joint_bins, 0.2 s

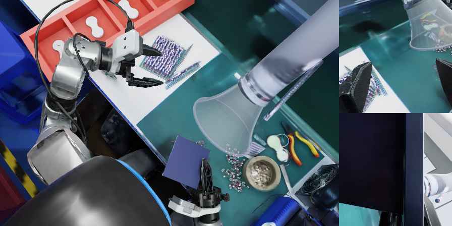R joints 9 -26 23 -1 -64 -45 -30, 190 -20 141, 57 79 24, 20 -41 89, 4. L joints -4 38 41 -39 -13 65 -74, 253 204 202, 69 -60 -41, -64 -77 6, 68. Camera 105 1 739, 17 19 -97, 74 -67 0

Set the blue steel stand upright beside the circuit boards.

134 121 127 132 148 110 115 0 122 115 114 128 125 112 129 199
